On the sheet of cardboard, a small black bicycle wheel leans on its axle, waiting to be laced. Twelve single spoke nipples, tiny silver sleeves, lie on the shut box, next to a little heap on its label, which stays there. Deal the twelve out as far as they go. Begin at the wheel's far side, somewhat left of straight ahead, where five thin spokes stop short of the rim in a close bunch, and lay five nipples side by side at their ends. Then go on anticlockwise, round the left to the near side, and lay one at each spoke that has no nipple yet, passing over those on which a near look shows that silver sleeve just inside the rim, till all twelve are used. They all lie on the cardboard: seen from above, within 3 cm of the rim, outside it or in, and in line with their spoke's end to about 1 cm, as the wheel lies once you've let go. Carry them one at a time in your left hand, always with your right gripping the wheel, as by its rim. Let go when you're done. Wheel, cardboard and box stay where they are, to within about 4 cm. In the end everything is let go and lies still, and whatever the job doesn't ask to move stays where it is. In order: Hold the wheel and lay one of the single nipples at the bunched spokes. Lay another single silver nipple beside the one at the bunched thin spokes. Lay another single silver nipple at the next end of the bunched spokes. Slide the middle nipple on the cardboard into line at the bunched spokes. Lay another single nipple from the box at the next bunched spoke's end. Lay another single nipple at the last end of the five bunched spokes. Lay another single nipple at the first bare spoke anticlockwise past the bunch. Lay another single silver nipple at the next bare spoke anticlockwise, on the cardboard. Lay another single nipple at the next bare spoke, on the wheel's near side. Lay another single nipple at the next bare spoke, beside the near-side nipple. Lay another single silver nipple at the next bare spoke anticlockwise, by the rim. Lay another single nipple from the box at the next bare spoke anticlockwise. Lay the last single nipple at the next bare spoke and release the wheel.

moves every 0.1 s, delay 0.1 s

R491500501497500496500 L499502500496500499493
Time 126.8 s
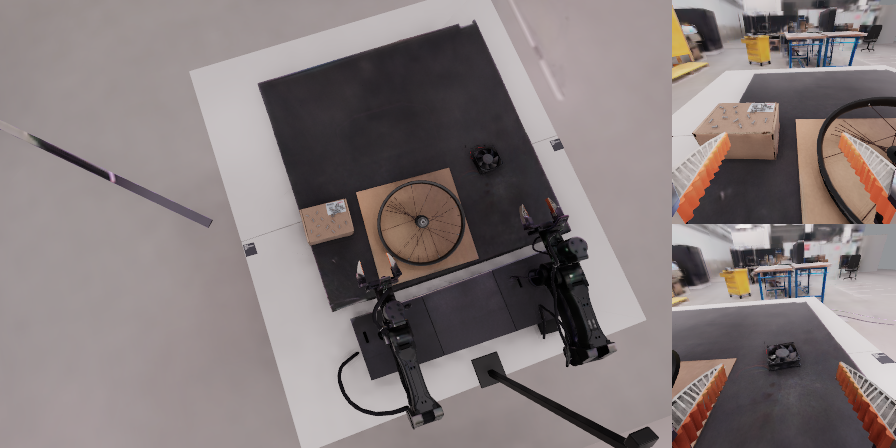C580 R667782322472511595596505527090 L531782274472510595596503528090

R482500502494499492500 L498504500492500497493
R474497504492499488493 L496504501487501495490
R476482508496502487493 L494497501484500494493
R478472511500504488493 L491491504483500493490
R478470513501504489500 L490491506481501492493
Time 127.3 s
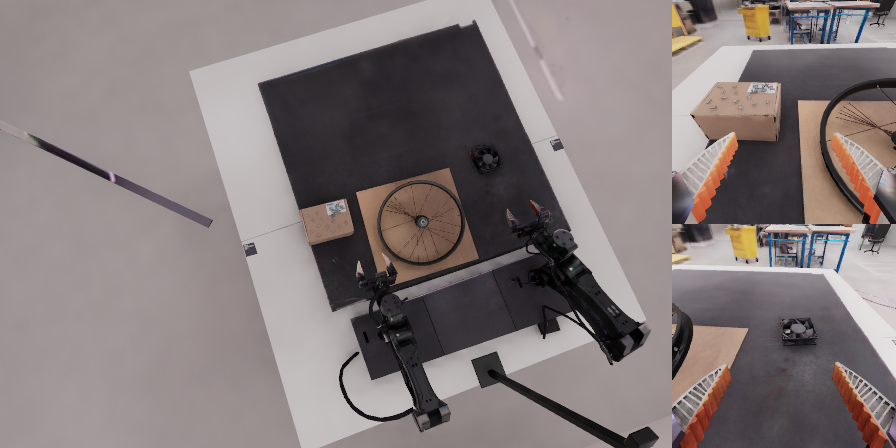C580 R656789321467533589593496536083 L529786274472528592596501529077

R478473513500504489494 L486494508480500491489
R476476513499503489500 L484495509479501491493
R474481512497502489494 L482496512479501490490
R474487510495501488500 L480497513479501489493
R474491509493500488494 L478498514479500489489
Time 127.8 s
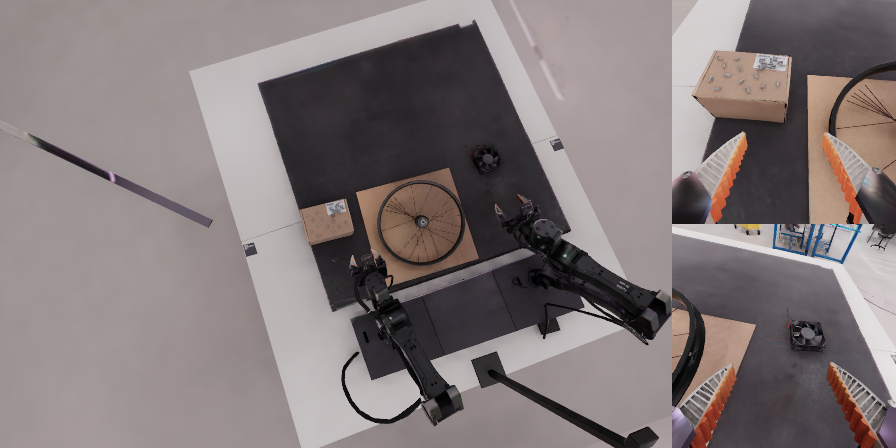C580 R644784324471544585590482540074 L522786279476558578594496533061

R474493507492499488500 L477499514479500489493
R473495507491498488495 L476501515479500489489
R473497505490497487500 L475503514478500488493
R472498505490496487494 L474504513478499488490
R471500504489495487500 L473507512477499488493
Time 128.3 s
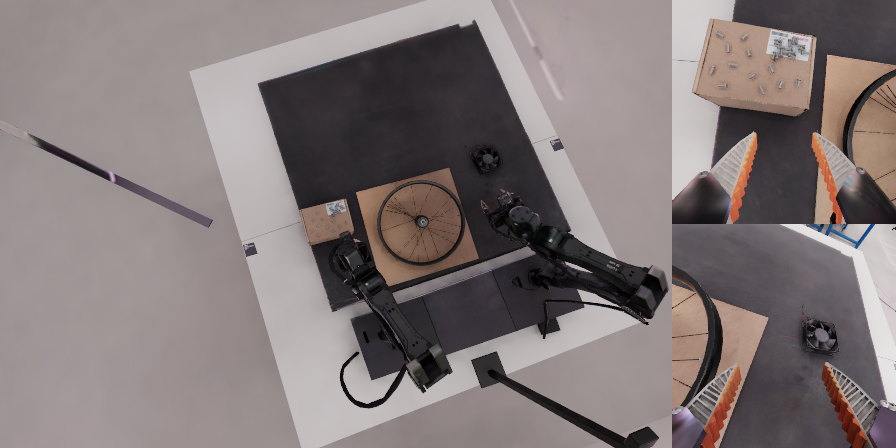C580 R631783327476559577583472548066 L510788287485581557592491537044

R471503503488494486494 L474509510476499489489
R471504502487493486500 L473510508475498489493
R470505500487491486494 L474511506475498491490
R470507499486490486500 L473512503474497492493
R471510499486489486495 L474513501474497494489
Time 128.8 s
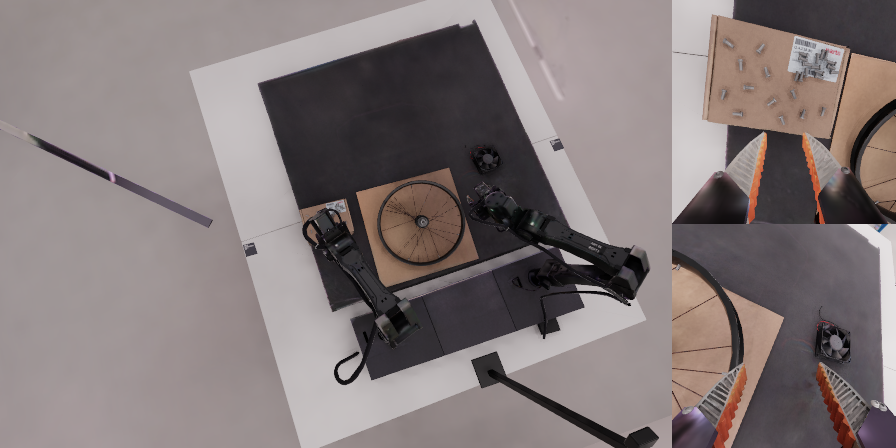C580 R619783331480572566575468557057 L497791299495594535590489542028

R471512499485488486500 L474514499474497494493
R472514499485488486494 L476514498476497496500
R474515499485488487500 L480513496478497496500
R483513496488490489500 L488510490482497497500
R489513495490491491500 L493509490485498498500
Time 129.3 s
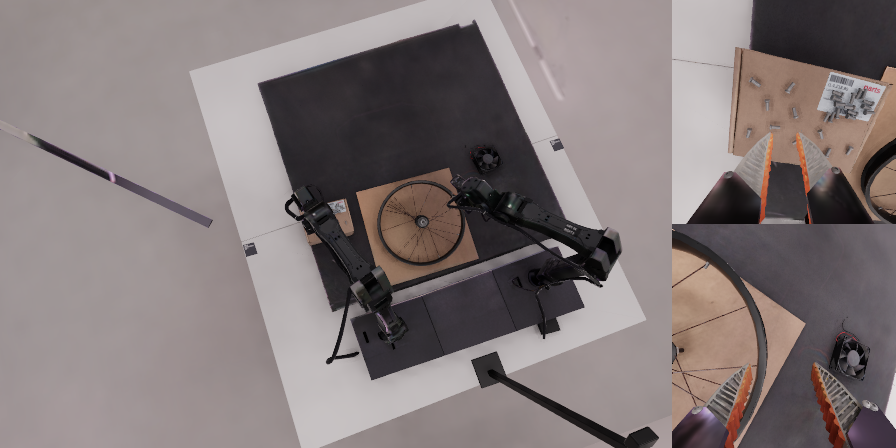C580 R606786335483584552563468571049 L485795308498599516589495545020

R493512495491493491500 L495508491487498498500
R492511498492493492500 L493507496490498499500
R493511499493494493500 L495508496491498499500
R497511498493495494493 L498508494492498499500
R499509498494496495493 L499507495493498499500
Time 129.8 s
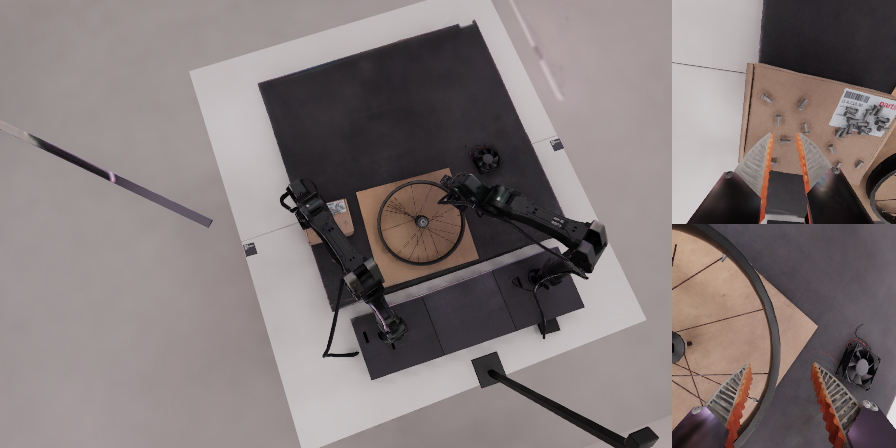C580 R602790335486588544556470578048 L481797310497599510589498546020

R499509498494496495500 L498506497494498499500
R499509500495497496500 L498506498495498499500
R500509501495497496500 L498507498495498500500
R501508501495498496500 L500507496495498499500
R502506501496499496500 L500506494495498499500
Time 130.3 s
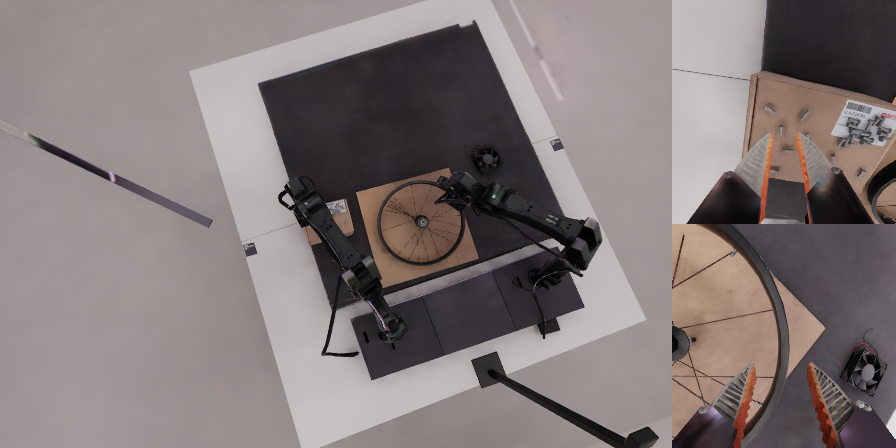C580 R600792334486591540552472581043 L480798312497599510589498546020

R503504501497499497500 L501505494495498499500
R504504500497499497500 L501505493495498499500
R504504500497500497500 L501505493495498499500
R504504500497500497500 L501505493495498499500
R503503500498500498500 L501504494495498499500
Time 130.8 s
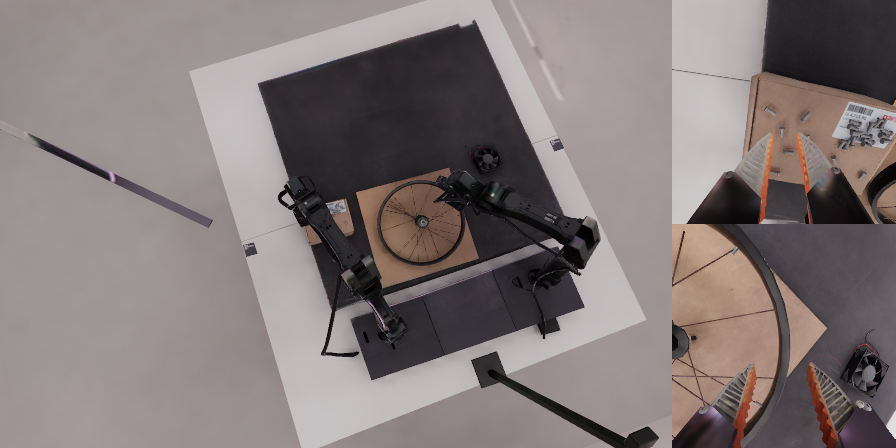C580 R600793335487591539551473582043 L479798312496599509588499547020

R502502500 L502503494496499499500
R501501499 L502501496
L502500497
hold
hold
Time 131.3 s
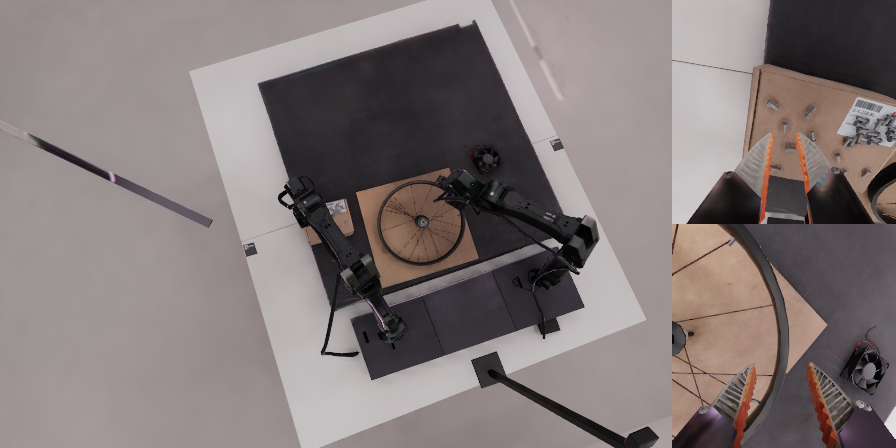C580 R601793335489592537550473582043 L480799310497600505588500548020

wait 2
R498506505500500501500 L501505500499501500500
R496512509500500503500 L501510499498503499500
R495517512500500504500 L502515499497504498500
R493518512501499504500 L502519498496505497500
R494515508501499503500 L502517498497505498500
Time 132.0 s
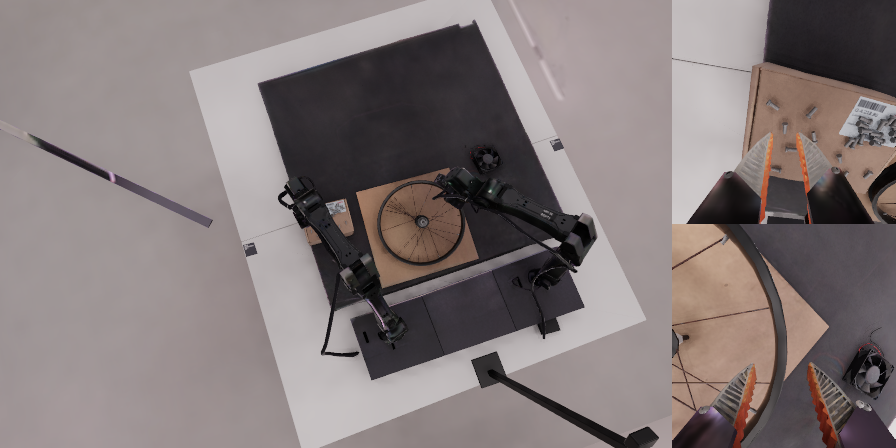C580 R601796337488592536551474582043 L480801310498600504588500548020

R495516505 L502513498497505498500
R496516504 L502510499498504498500
R498516504 L502511499498504498500
R499517504 L502511498498503498495
R499516504 L502509499498503499495
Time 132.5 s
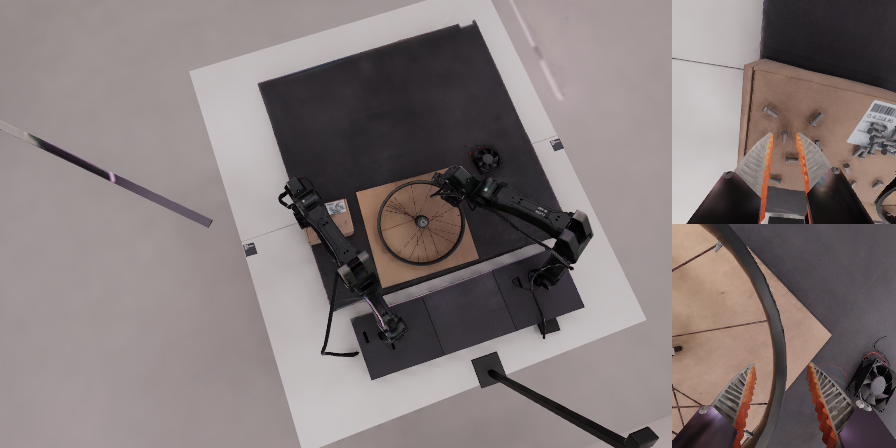C580 R599799339486592537551475582043 L480805310500600501588499547019

R499515503 L502508499498503499495
R499514502501500501495 L502509499498503499500
R500513502500500501495 L502509498498503498500
R500511501500500501492 L502507499499503499500
R500510501500500501492 L502505499499503499500
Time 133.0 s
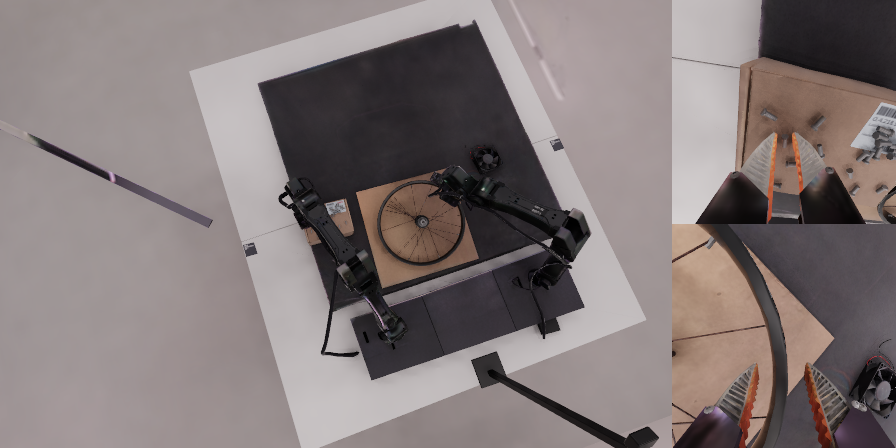C580 R598802340486592537551475582037 L480806309501600500588499547013

R500508500501500501492 L502505499499503499500
R501508500501500500492 L502505499499503499500
R501508500500500500495 L502505499499503499500
R501507499 L502505499499503499500
R501506499 L502505499499503499500
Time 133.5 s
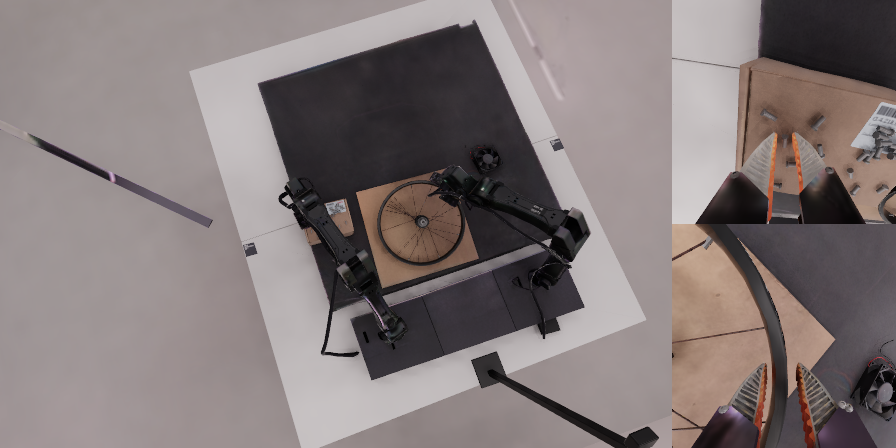C580 R598803340485592537551475582025 L480806309501600500589499546013

R501504500 L502505499
L502505499
R499500501501500501495 L502505499
R500500500500500500495 L502505499
R501500500500500500492 L502505499
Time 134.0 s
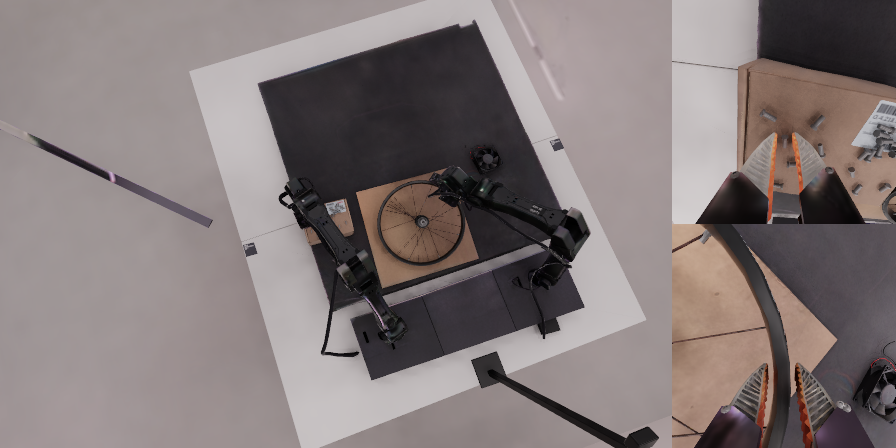C580 R598804340485592537551475582022 L480806310501600500590499544013

R500499500500500500492 L502505499
R500499500500500500492 L502505499
R501499501501500499494 L502504499
R502499501501500499495 L502504499
R503499499500500499495 L502504499
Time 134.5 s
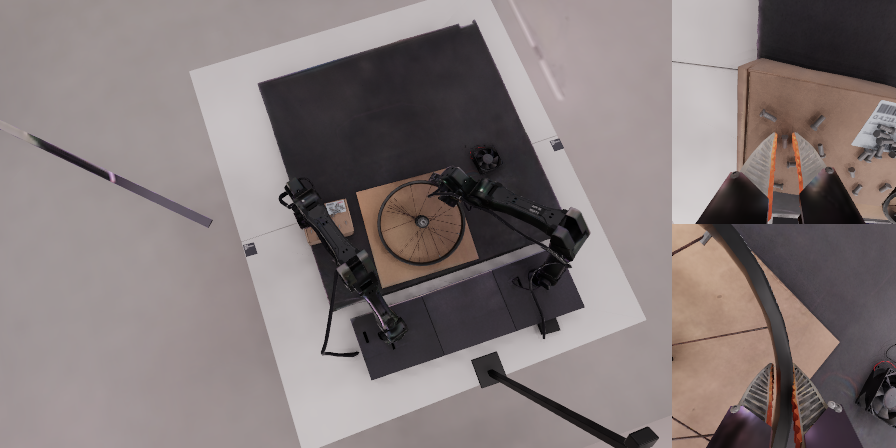C580 R597805340484591537551476583014 L480806310501600500590499544013

R504499499500500498506 L502504499
R504499499 L502504499
R503499499 L502504499
R503499499 L502504499
R502499499 L502504499
R502499499 L502504499
R502499500 L502504499
R502498500 L502504499
R502499499 L502504499
R502498500 L502504499
R502499500 L502504499
R502499500 L502504499
R502499500 L502504499
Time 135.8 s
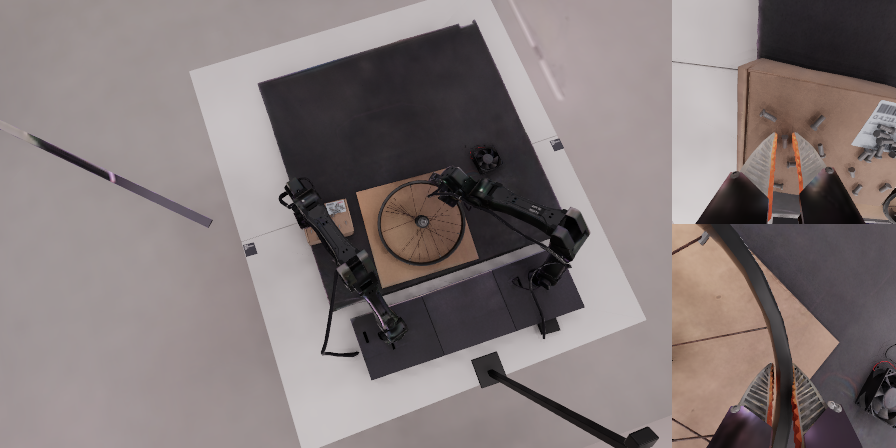C580 R598805341484591537551475583014 L480806310501600500590499544013

L502504499
L502504499
L502504499
L502504499
L502504499
L502504499499500499495
L502504499499500499495
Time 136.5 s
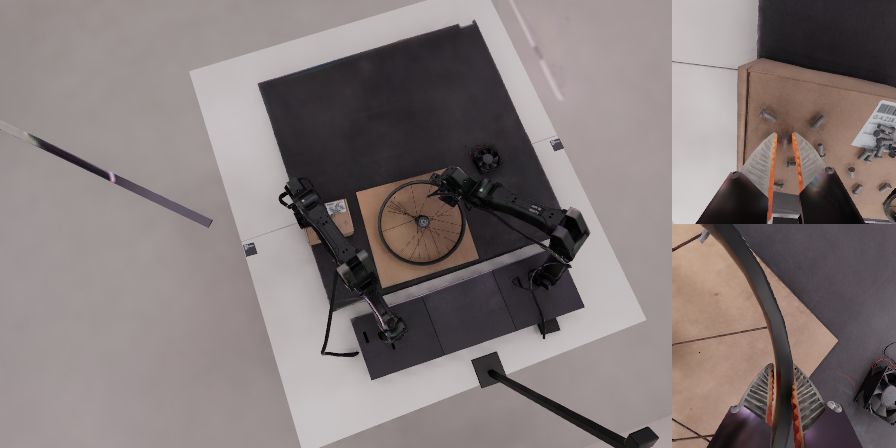C580 R598805341485592537551475582014 L480806310501600500590499544012

L501504498
R499498500 L499504497
L499505498
L499504498
L498490499502499501500
L497476500505499503500
L507467508508498502495
L517458516511498500495
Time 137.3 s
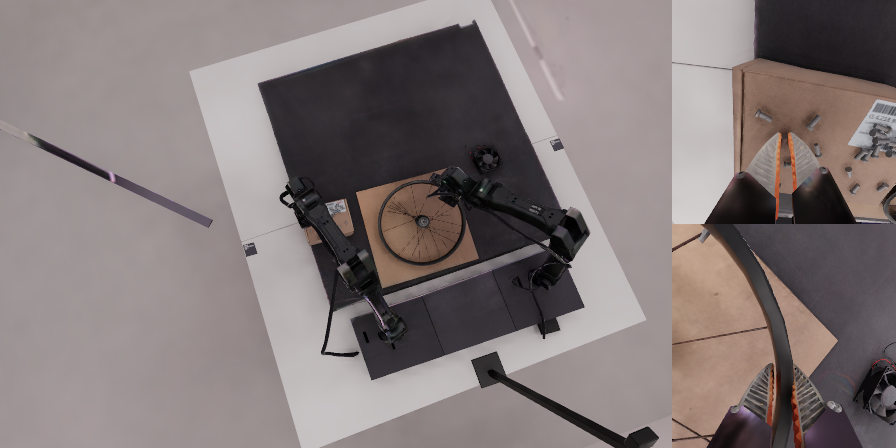C580 R598805341485592537551475582014 L481806310501600500590499543006

L527458525513497497500
L536457532514496494500
L534456532515495493500
L534459532515493491506
L535467529513492489500
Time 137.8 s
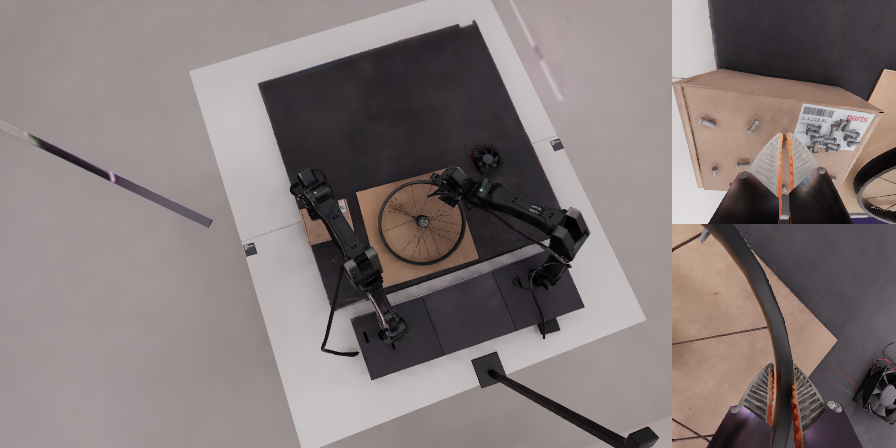C580 R598805341485592537551474582014 L492803318506600506591492541004

L537471530512492487500
L530474526511493489500
L532479526509492487500
L534484525507490485500
L538485528507488484500
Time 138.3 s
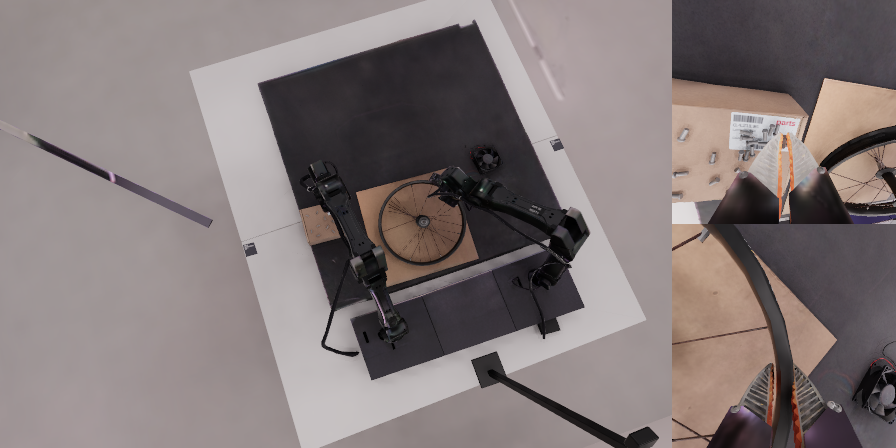C580 R598805341486592537550474582014 L504800327517598514588478543004

L533483524506490486500
L534483524506491487500
L535484526506491487500
L540487526505492486500
L531485524506493489500
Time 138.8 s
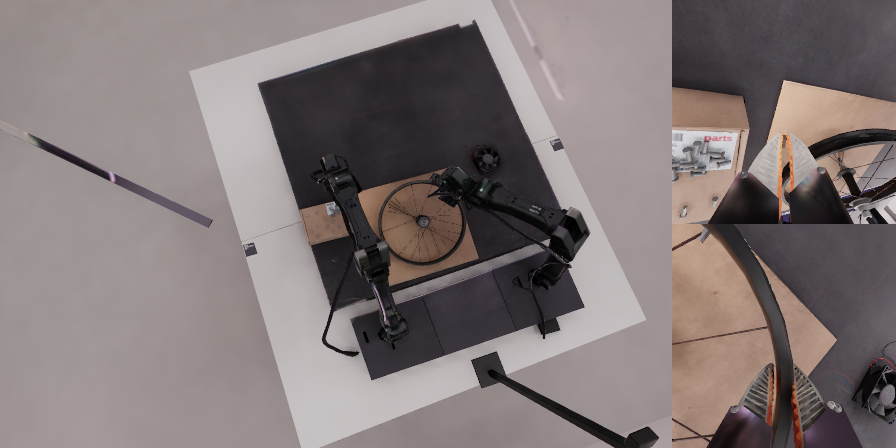C580 R598805341486592537550474582014 L517802334530594515581467549004

L532485524505491488500
L533484524504488487500
L537486527503486485500
L532485525504488487500
L534486523502488486500
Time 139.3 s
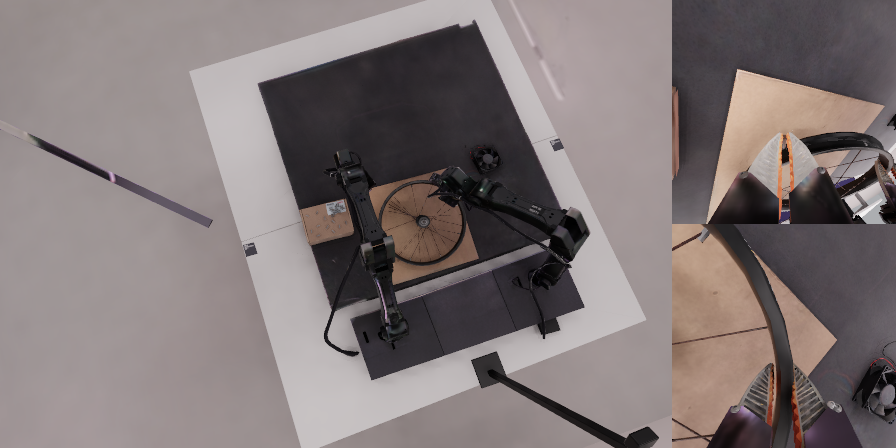C580 R598805341486592537550474582014 L531806338540590514572459556005

L532485521501488486500
L530485520501488486500
L528485518501490487500
L522486515502493491500
L516488514503495494500
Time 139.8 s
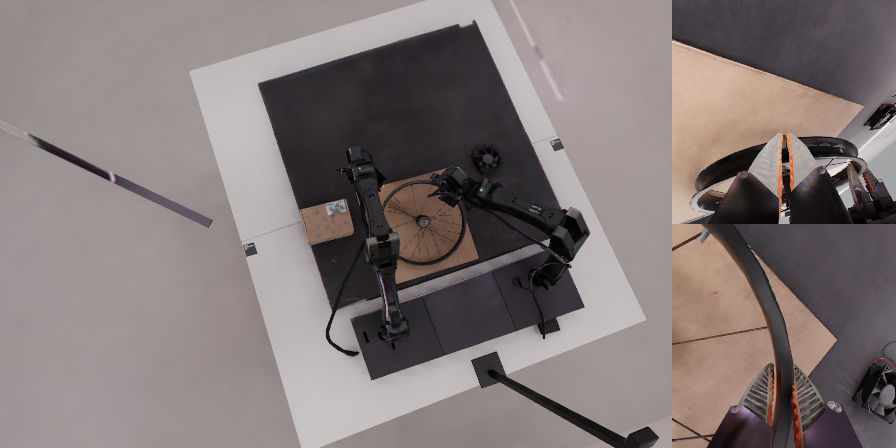C580 R598805341486592537550474582014 L543809341550586511562455565005

L511489514504496497500
L509488513505497497500
L507488513505497498500
L505490511505499499500
L504493509504500500500
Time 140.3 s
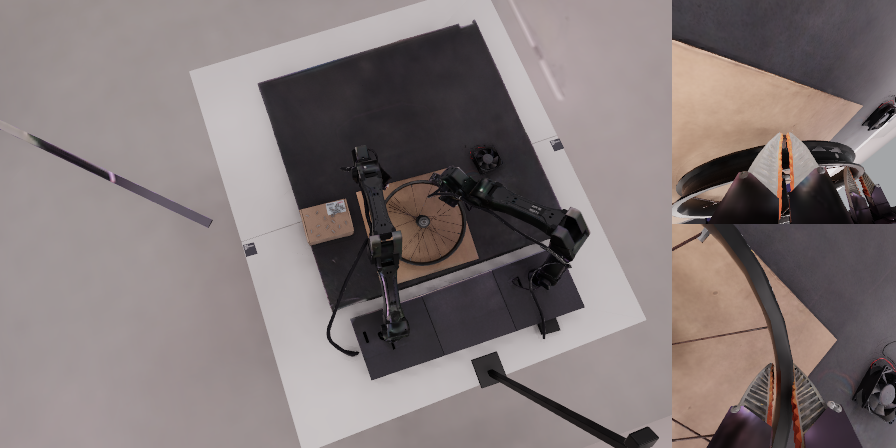C580 R598805341486592537550474582014 L547810343551586510562456565005

L504495508504501502500
L502493508504501502500
L500489509505500502500
L497488509505499501500
L496486509506499501500
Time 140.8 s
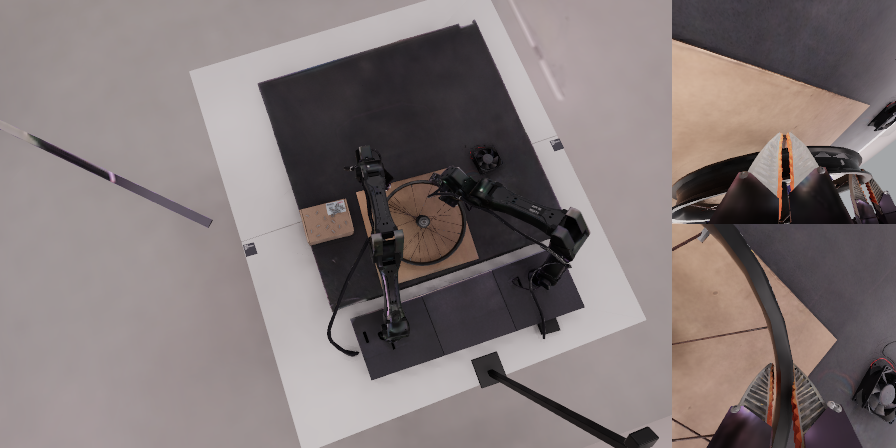C580 R598805341486592537550474582014 L550813342550586508563457565005

L496485509506499501500
L496485509506499501500
L496485509505499501500
L497486508505499501500
L497489506504499500500
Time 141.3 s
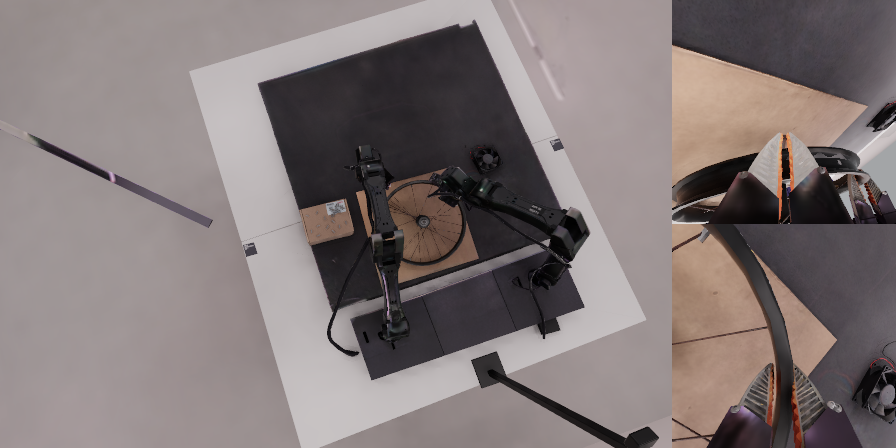C580 R598805341486592537550474582014 L549811344549586510564456563005

L499497499
L499497499
L501497499
L501496499
L501496499
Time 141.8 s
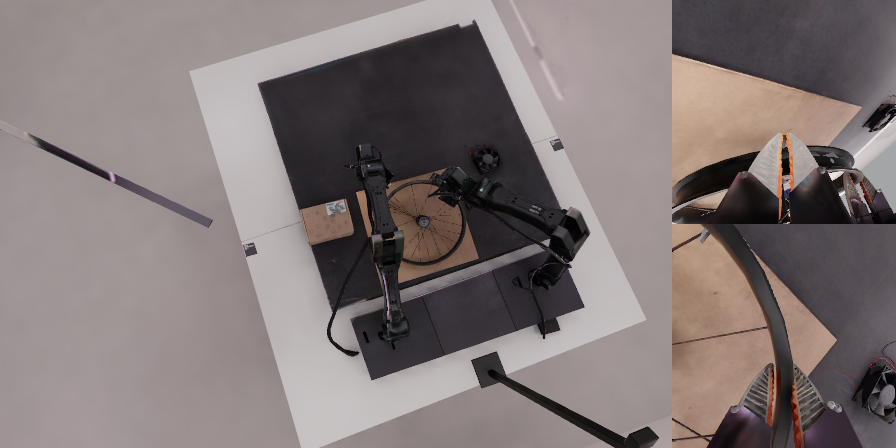C580 R598805341486592537550474582014 L549811345549586512564455563005

L501496500
L500493501
L500493501
L500493501
L501494501
L501496501
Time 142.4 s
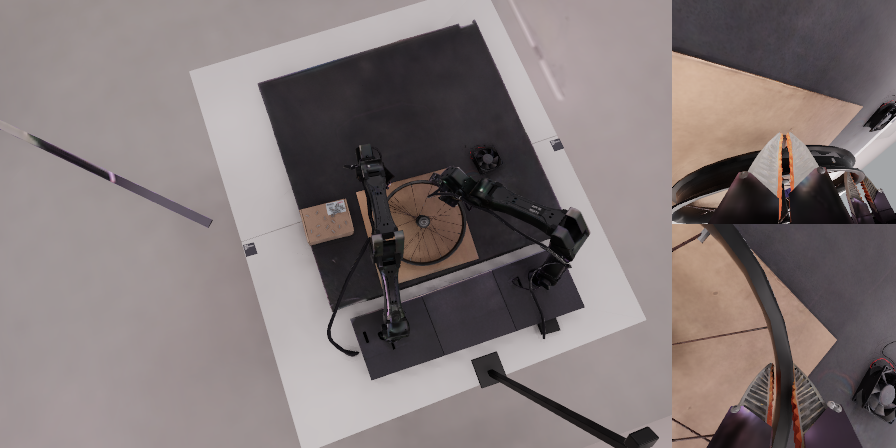C580 R598805341486592537550474582014 L549810344549586512564455563005

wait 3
L500510499498500499500
L501518497496500499500
L501529495493500498500
L501537493491500498500
L501542492490500498500
L501546490489500498500
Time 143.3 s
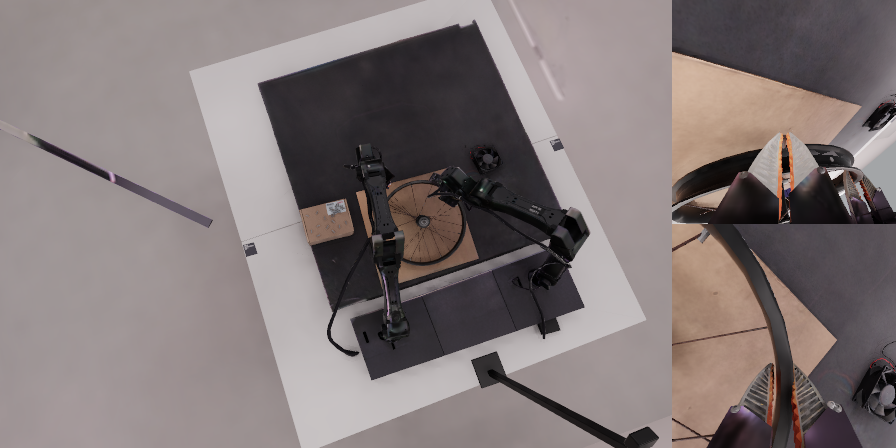C580 R598805341486592537550474582014 L549811344549586511564455563005

L501544490490500498500
L501540491491500498500
L501539491491500498500
L501537492491500498500
L501536491491500498500
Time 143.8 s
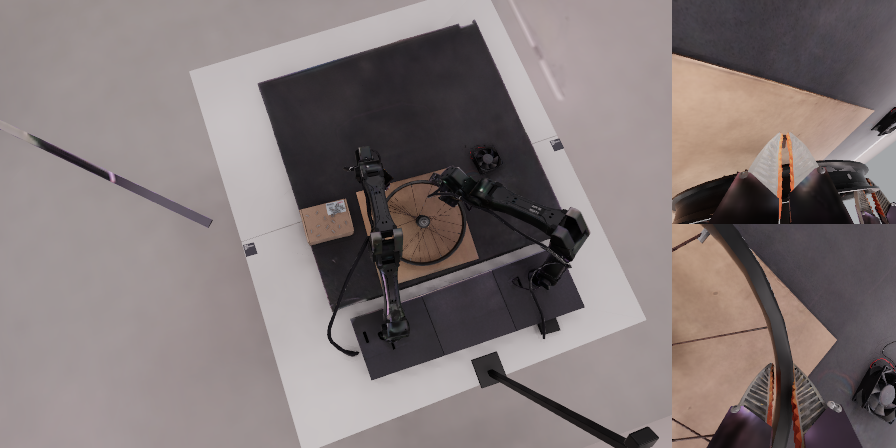C580 R598805341486592537550474582014 L549817343550586507563458565005

L501534491492500498500
L501528492493500499500
L501528492493500499500
L501530491493500498500
L501530492493500498500
L501530492493500498500
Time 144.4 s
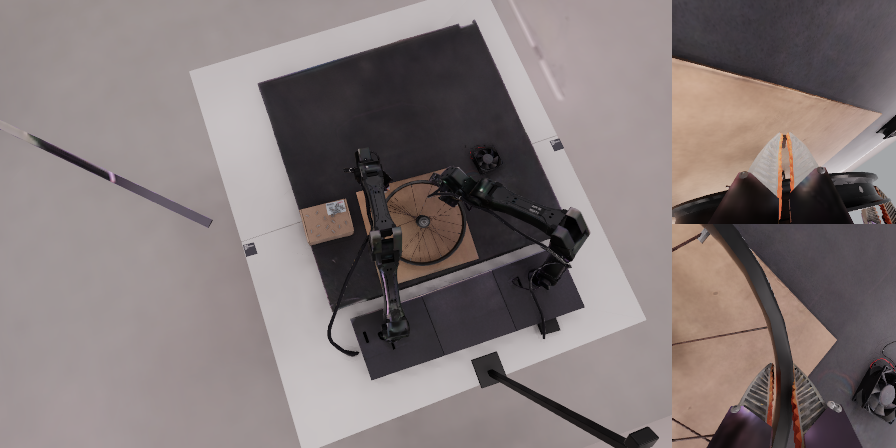C580 R598805341485592537550474582014 L549820342550586505563459566005

L501528492493500499500
L501528492493500499500
L501527492493500499500
L500524493494500499500
L500515495496500499500
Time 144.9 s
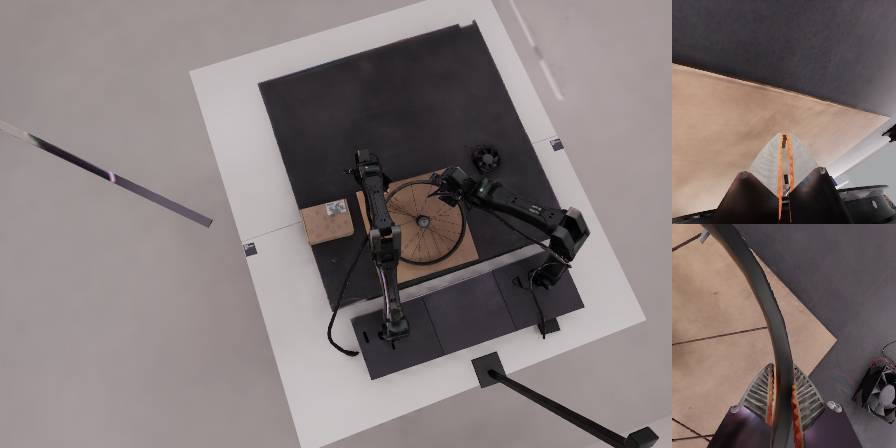C580 R598805341485592537550474582014 L550825341551586502563461567005

L500505498
L500503499
L500503499
L500502499
L499502499
L499502499
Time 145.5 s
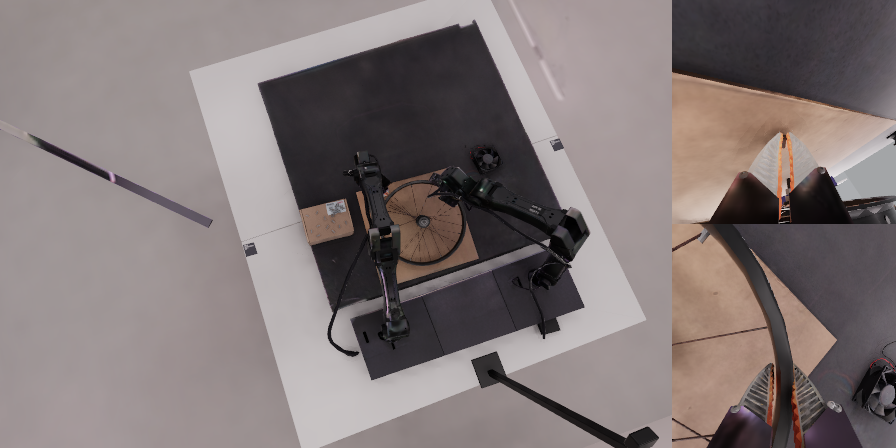C580 R598805341485592537550474582014 L550827341552586501562462568005

L500502499
L500502499
L500502499
L500502499
L500502499
L500502499499500500514
L500502499499500500509
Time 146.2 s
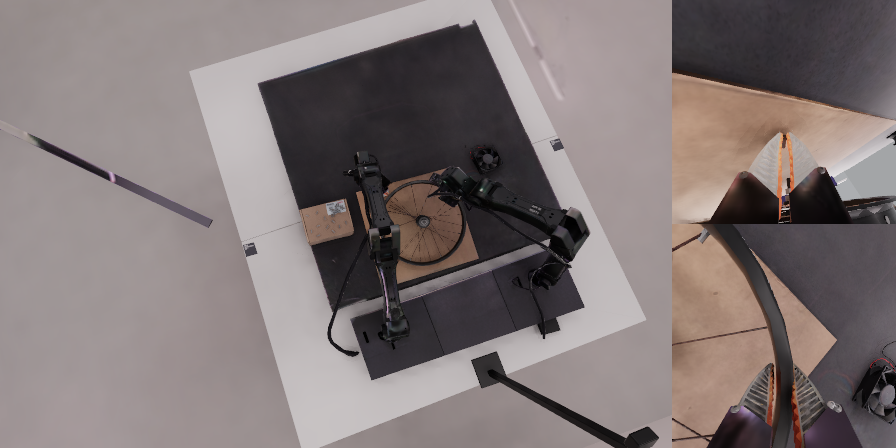C580 R598805341485592537550474582014 L550826341552585501562462568006

L499503498499500501505
L497504496
L498504496
L498504496
L498504496
L497496498500500502500
L496489500502500503500
L496476503505500503500
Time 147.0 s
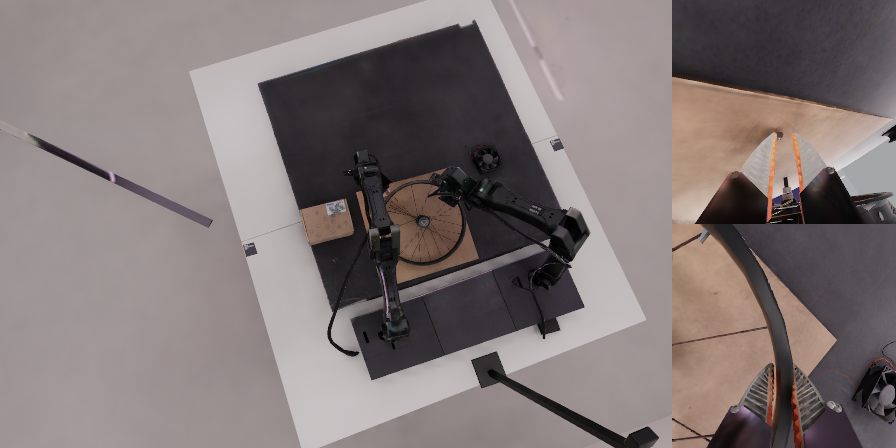C580 R598805341485592537550474582014 L551826341554584502561460568014

L495464506507500504500
L495450509510500504500
L494436511513500505500
L485422508514498508500
L487424510515498506500
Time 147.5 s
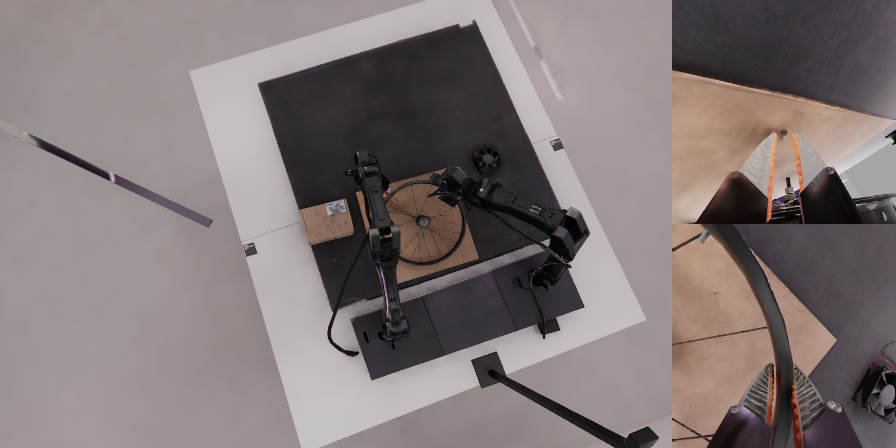C580 R598805341485592537550474582014 L549825341551586501563462568014

L480417507515496508500
L469421498512494511505
L473435497509494509505
L467434492509493511500
L462433487509494514500
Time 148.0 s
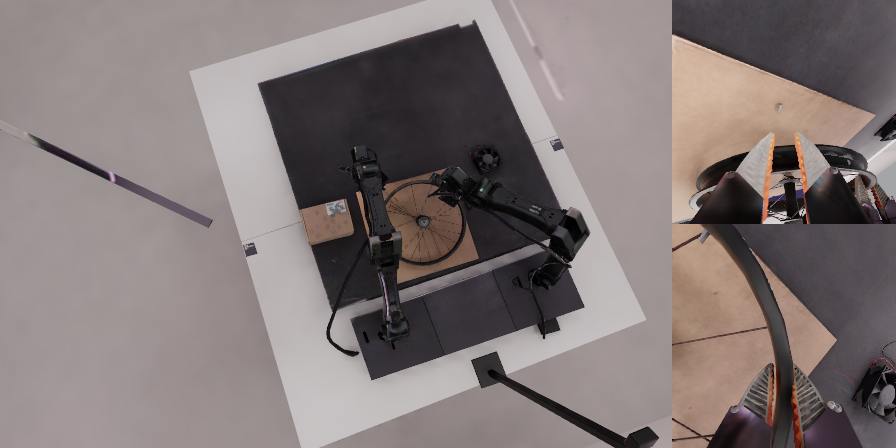C580 R598805341485592537550474582014 L542810341541591509565464567018

L456428481509495518500
L465435486510497514500
L467441485510499514500
L468448484509501513500
L468452483508503513500
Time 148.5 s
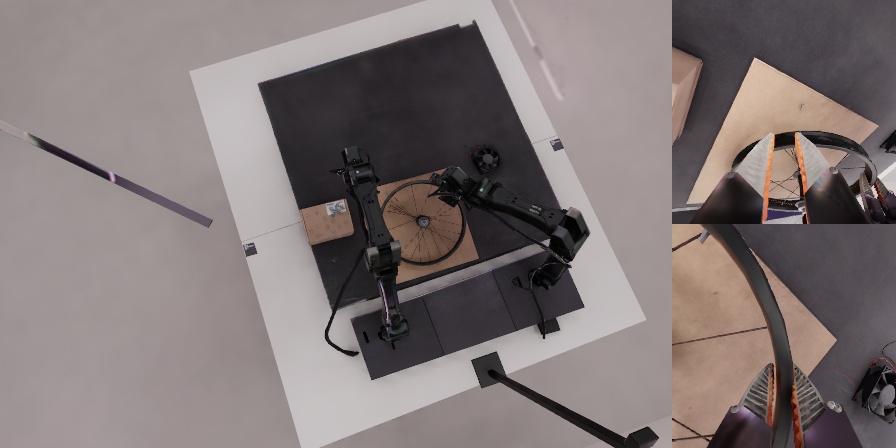C580 R598805341486592537550474582014 L529798335526596513566473570018

L462450483509503514500
L459450480509504515500
L463451481509504515500
L461457481508504515500
L460461482507504515500
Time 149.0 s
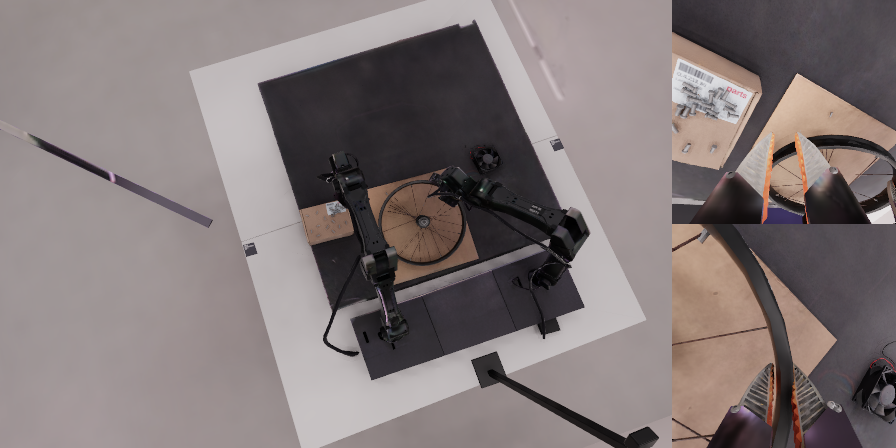C580 R598805341485592537550474582014 L515793328513598512569482570018

L462465484507504514500
L460470485507504513500
L458473485507504513500
L462471490509504513500
L464474491509503512500
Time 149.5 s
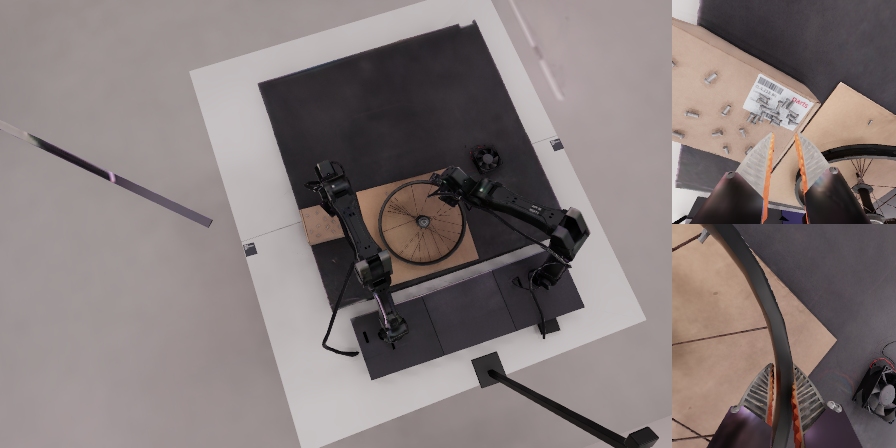C580 R598805341485592537550474582014 L501795319505600505572493569018

L468474494509504511500
L471474496509504511500
L478471500510503510500
L482473501510503508500
L485472502510503507500
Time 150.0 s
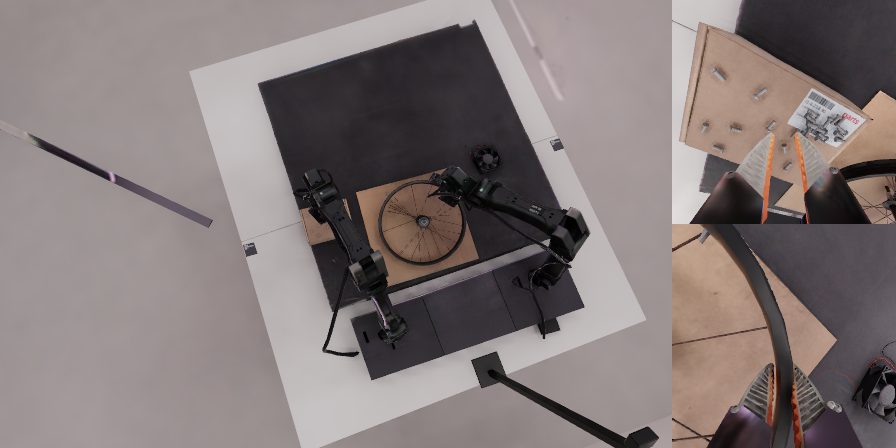C580 R598805341485592537550474582014 L493800314500600501573499568018

L486472502510503507500
L486472502510502507500
L488469503510502507500
L490468504510502507500
L491468504510502506500
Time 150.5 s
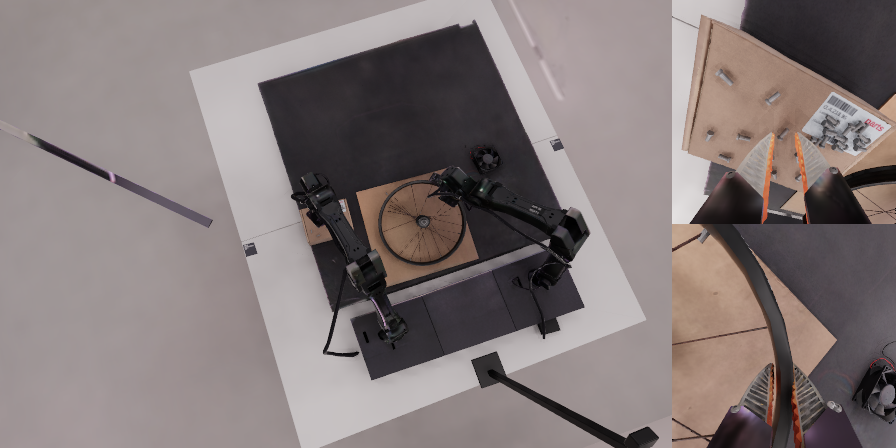C580 R598805341485592537550474582014 L491803312501600500574500567018

L492470503509501505500
L492471502509501505500
L492470503509501505500
L493469505509501505500
L493466507510501506500
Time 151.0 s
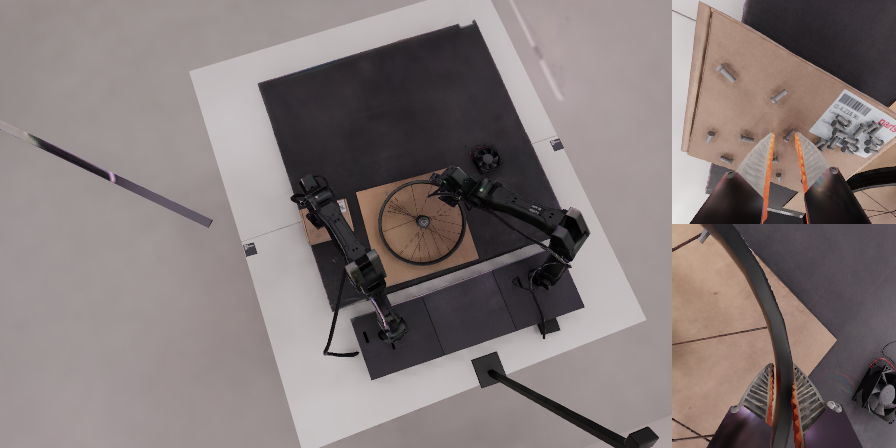C580 R598805341486592537550474582014 L491805310502600498574500567018

L493466507510501506500
L493466507510501506500
L493466507510501506500
L493468507510501505500
L494473506508501504500
L496483505506500503500
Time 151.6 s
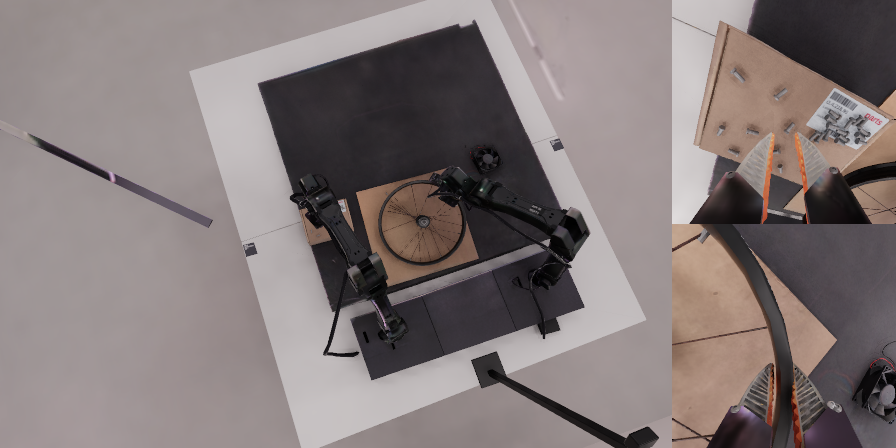C580 R598805341486592537550474582014 L489799311499600503574499567018

L498493504503500501500
L499498504
L500499503
L500499503
hold
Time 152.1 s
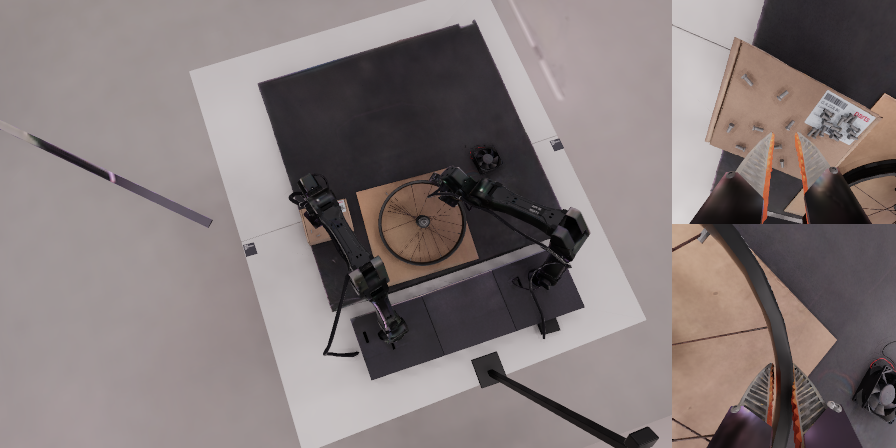C580 R598805341486592537550474582014 L488796312496600506574498567018

L502502500
L502503500
L502503500
L502503500
L502503499
L501503499
L501503499
L503505500498506500500
L504508500498512500500
L505510500497517500500
